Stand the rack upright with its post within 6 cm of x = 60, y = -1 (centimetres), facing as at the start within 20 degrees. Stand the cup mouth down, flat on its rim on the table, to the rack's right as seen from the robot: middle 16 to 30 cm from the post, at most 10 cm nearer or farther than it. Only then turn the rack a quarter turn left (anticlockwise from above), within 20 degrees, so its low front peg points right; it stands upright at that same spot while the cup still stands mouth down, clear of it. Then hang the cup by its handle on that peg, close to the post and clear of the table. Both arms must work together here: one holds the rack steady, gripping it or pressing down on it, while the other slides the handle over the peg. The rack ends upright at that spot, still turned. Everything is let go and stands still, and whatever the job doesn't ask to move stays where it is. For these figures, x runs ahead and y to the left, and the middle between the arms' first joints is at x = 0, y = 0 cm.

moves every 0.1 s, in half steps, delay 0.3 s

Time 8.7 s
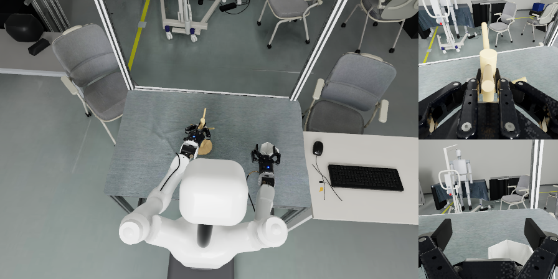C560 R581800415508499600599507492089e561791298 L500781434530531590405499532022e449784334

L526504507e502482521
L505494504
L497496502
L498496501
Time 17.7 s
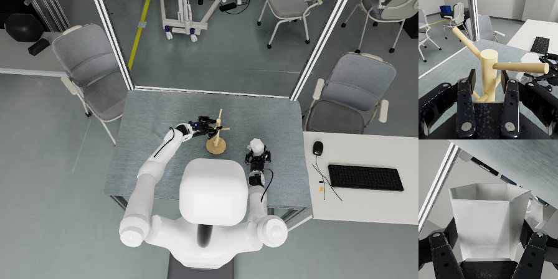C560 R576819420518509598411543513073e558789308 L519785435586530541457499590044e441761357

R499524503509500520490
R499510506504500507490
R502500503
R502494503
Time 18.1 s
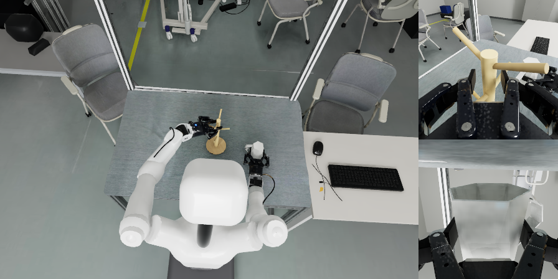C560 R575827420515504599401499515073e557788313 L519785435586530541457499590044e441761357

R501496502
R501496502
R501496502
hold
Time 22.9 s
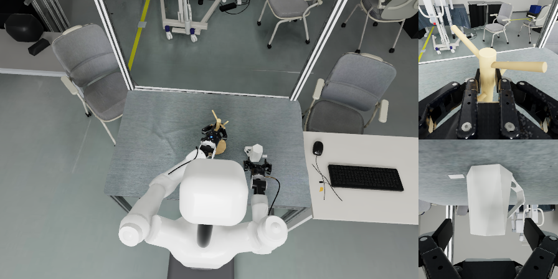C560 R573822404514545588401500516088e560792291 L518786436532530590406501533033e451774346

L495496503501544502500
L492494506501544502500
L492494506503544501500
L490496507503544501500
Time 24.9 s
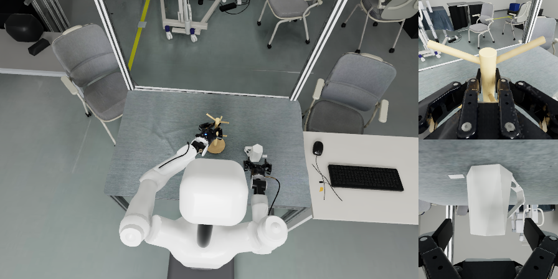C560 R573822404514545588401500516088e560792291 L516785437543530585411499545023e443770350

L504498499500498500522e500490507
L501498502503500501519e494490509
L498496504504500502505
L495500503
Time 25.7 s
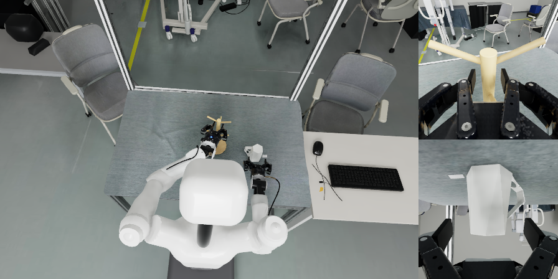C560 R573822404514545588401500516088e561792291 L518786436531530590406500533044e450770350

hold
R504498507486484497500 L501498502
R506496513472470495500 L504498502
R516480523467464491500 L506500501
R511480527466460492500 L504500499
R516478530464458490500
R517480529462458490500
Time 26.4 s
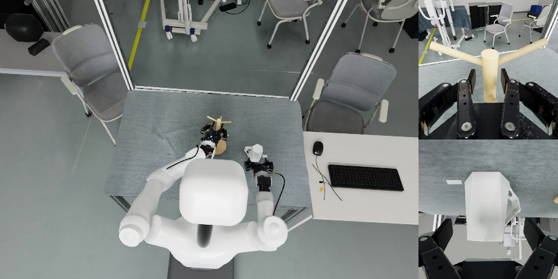C560 R573823405502558582400502501088e568790296 L518785437531529590405499533044e450770350

R517480532464462490500 Le496490508
R513482534464464490500 Le494490509
R503494534466474489500 L497496502
R498498540472484487500e504436596
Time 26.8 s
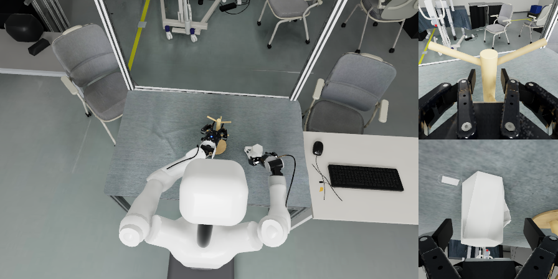C560 R574822408483580558405503468088e581783312 L518786436531530590406500533044e450769350

R486512533480490492500e495450571
R496518529489498491500
R489518519495500496494 L500500500500500500460
R487512513500498500494 L500498500500500500460
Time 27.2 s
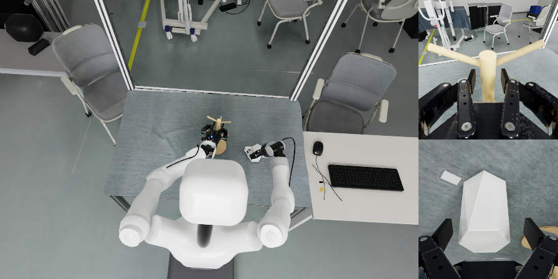C560 R575824414481592534412499453088e584772330 L518785436531529590406499533044e449769351

R494506509500498500460 L500498500500500500469
R495500503500498500460 L500500500500500500478
R495496503501500502460 L500500500500500500478
R497496502501500502460e507496500 L500498500500500500478e497492507
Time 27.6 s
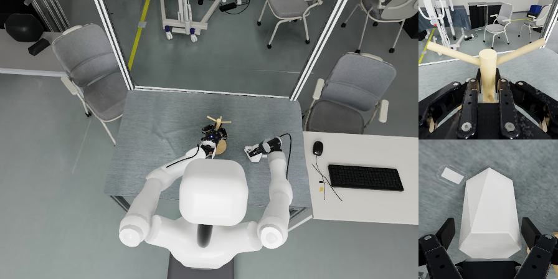C560 R574828417484594530412500452077e582768336 L518785436531530590406500533023e449768351

R497498502500500500460e508494502 L500500500e497492507
R502496503501498497460
R499496503
hold
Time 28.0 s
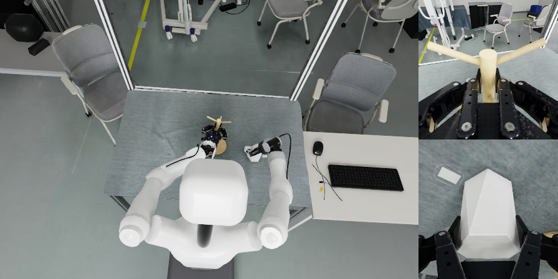C560 R573828417483594530412499452066e582767337 L518785436531530590406500533023e449768352

hold
hold
hold
hold
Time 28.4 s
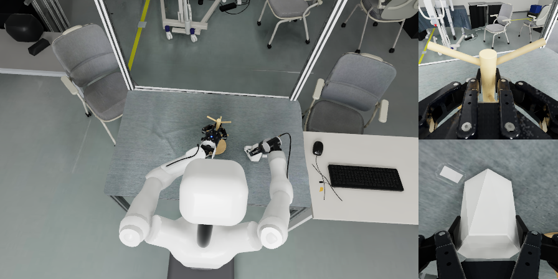C560 R573827417483594530412500452066e582767337 L518785436531530590406500533023e449768352

hold
R494482502507504500490
R488464501513508501490
R479470495527518501490
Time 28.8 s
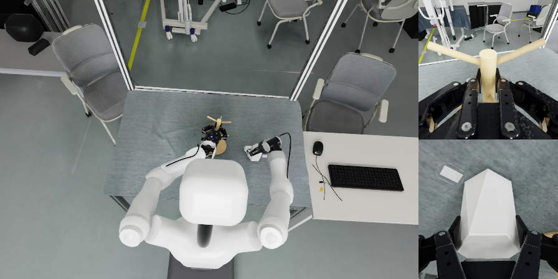C560 R573827417483594530413500452066e583768335 L518785436531530590406500533023e449767352

R471476496540528502490
R458490487546528508490
R452492489552528509490e472558412
R451494487552528509490e457554418
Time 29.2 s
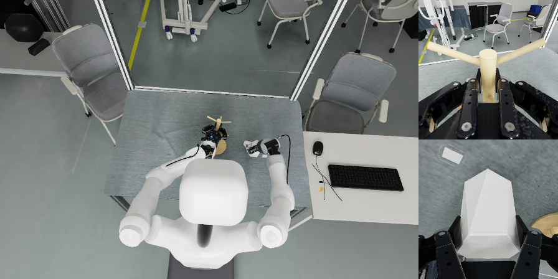C560 R571819419488587548408508462066e583773328 L518785436531530590406500533023e449767352

R448492487551526511490
R446492488552524516490
R452492489553524515490
R452492489554522516490
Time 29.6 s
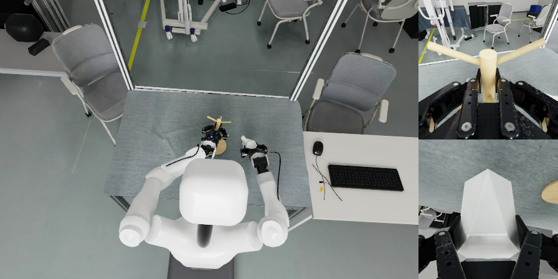C560 R562814420498560580402513488066e577784312 L518785436531530590406500533023e449767352

R450494490553518518490
R452496494547514516490
R452496496543512514490
R460502501526508509490e471494525
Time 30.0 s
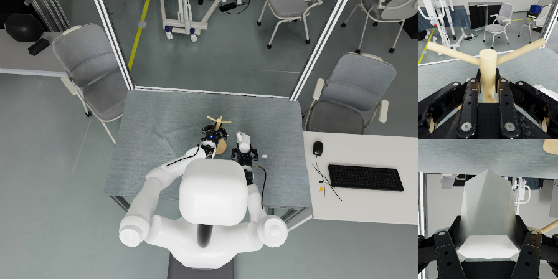C560 R553809419509520598400503508066e562790303 L518785436531530590406500533023e449767352

R466506506508502504490e491494526
R483500507
R494502502
R496502501
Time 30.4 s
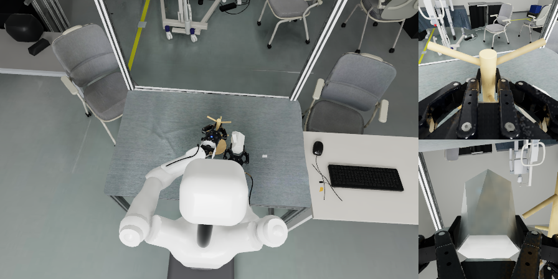C560 R544808419516494599401492515066e551790305 L518785436531530590406500533023e449767352

R496502501
hold
hold
hold
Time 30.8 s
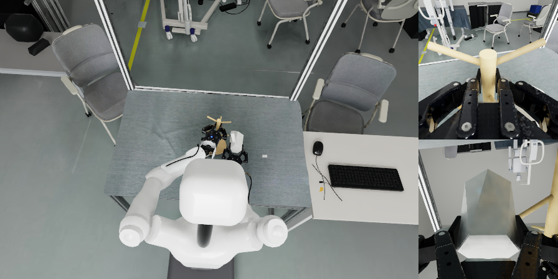C560 R543808419515494599401492515066e551790306 L518785436531530590406500533023e449767352

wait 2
R491506501
R481512503501502502490
R473516506
R470516508e491492526
R483508507e506494520 Le500500500
R481508508
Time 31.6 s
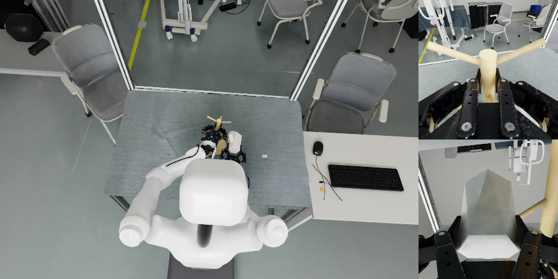C560 R539811419516494599402491515066e549789308 L518785436531530590406500533023e449767352

R491508504e501496516 Le500500500
R478510507
R487506506e500494517 Le500500500
R483508507
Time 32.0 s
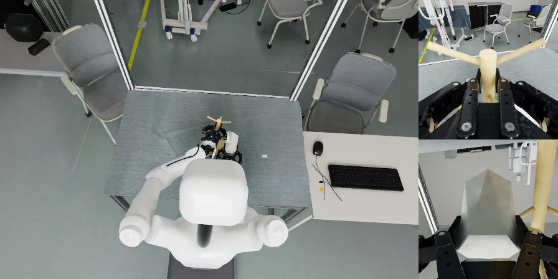C560 R536813420517494598402491516066e548788312 L518785436531530590406500533023e449767352

R491506504e499494513 Le500500500
R484510506
R489506505e497494514 Le500500500
R489508505501498504490
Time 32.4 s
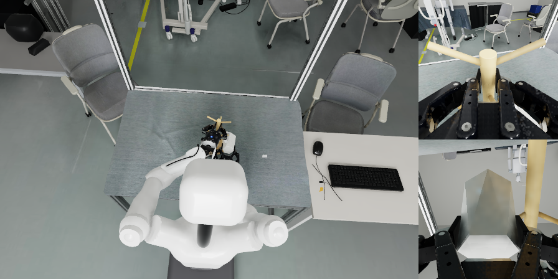C560 R533815421517494598402491516066e546787316 L518785436531530590406500533023e449767352

R497504502e501496509 Le500500500
R495510503
R495510503499500503490
R495510503
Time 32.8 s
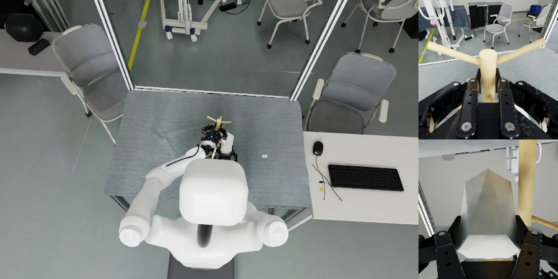C560 R530817422516494599402489515066e545785319 L518785436531530590406500533023e449767352

R498504501
hold
hold
hold
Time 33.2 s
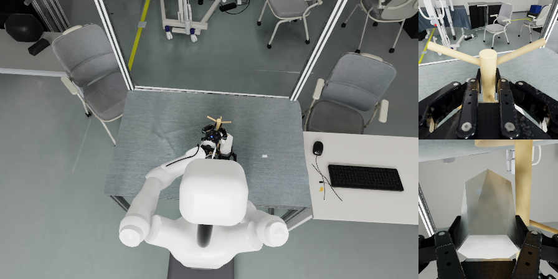C560 R530819422516494599402488515066e544784320 L518785436531530590406500533023e449767352

R500500500501500502524
R500500500501500502524
R500500500500500500520
R502502499500500500505
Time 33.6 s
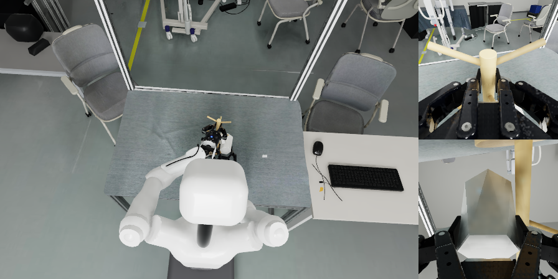C560 R530819422516494599402488515067e544784321 L518785436531530590406500533023e449767352

L500500500500500500522
L500498500500500500522
R497502478 L500500500500500500518
R494502458 L502500499500500500504
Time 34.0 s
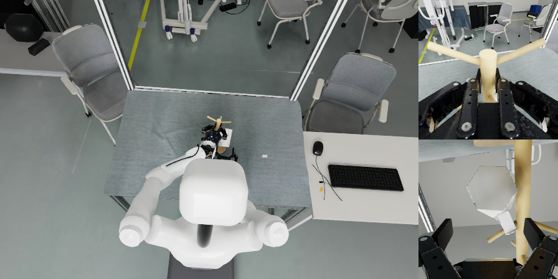C560 R529819422516494599402487515088e544785320 L518785436531530590406500533025e449767352

R497510466e520514472 Le499498503
R496506452 L491492472
R493494432 L481482447
R496508447e520516455 L487494463500500500528e469510494
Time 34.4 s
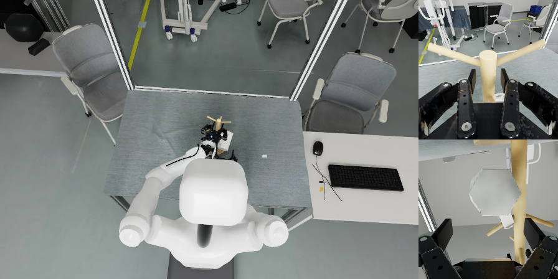C560 R529819418516494598402487515088e545787315 L518785436531530590406500533043e448767352

R496504437 L480488446500502500528
R492488413 L470476412499500498517
R492500406 L469478415498500501521
R497504449e515506458 L485492457498502501519e478514486
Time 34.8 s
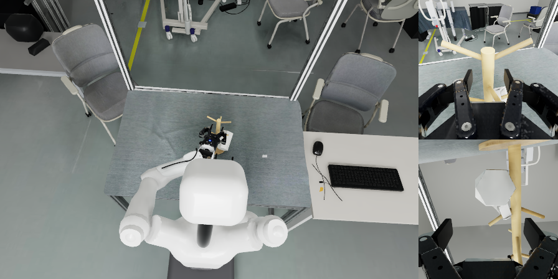C560 R527817406516493598402487515088e550790304 L515781426531529591405500533068e441769351

R498502458 L487488463500502500512e483520482
R498496472 L490500468
R499504484 L498502487
hold
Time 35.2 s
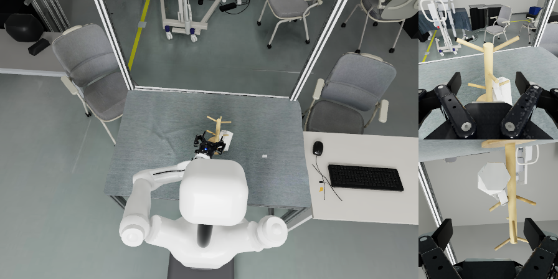C560 R526817394516494599402487515088e554792295 L510777415531529591406499533087e435770350

hold
hold
hold
hold
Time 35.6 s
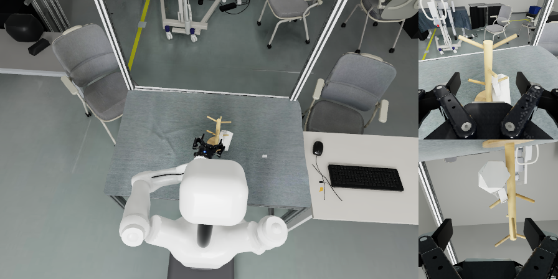C560 R526817391516494599402487515088e554792292 L510777412531529590406500533088e433771349

hold
hold
hold
hold
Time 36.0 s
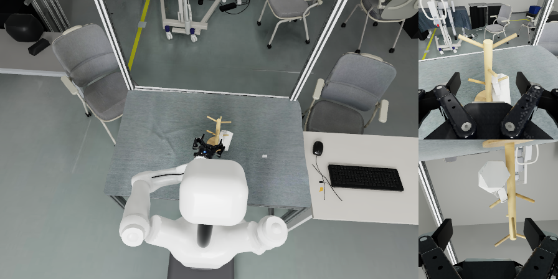C560 R526817391516494599402487515088e555792292 L510777412531530590406500533088e433771349

hold
hold
hold
hold
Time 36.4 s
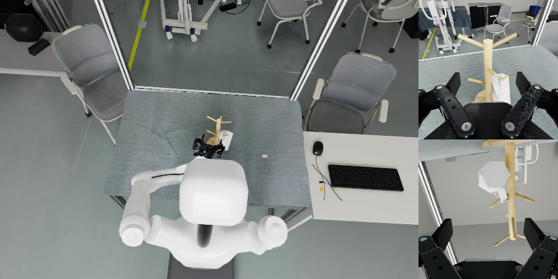C560 R526817391516494599402487515088e555792292 L510777412531530590406500533088e433771349

hold
hold
hold
hold
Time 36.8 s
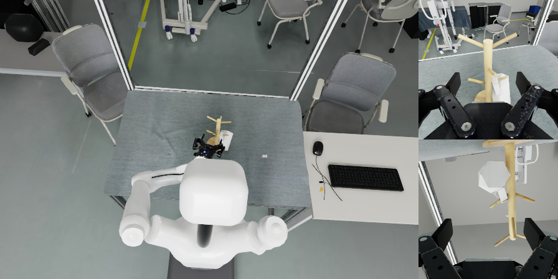C560 R526817391516494599402487515088e555792292 L510777412531530590406500533088e433771349

done
